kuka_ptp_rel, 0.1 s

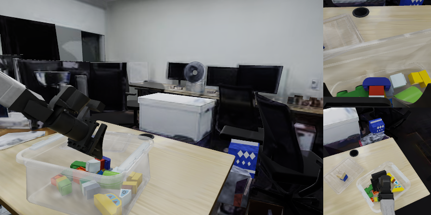R joints -16 94 53 0 -17 -13, 408 -77 98, 77 8 -64, 9 -100 -2, 56. Camera 75 -589 401, 79 57 -23, 60 -80 3

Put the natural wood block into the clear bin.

PTP_REL {A1 0.93, A2 -0.41, A3 5.79, A4 -7.71, A5 -1.58, A6 -2.04}
GRIP(62.2)
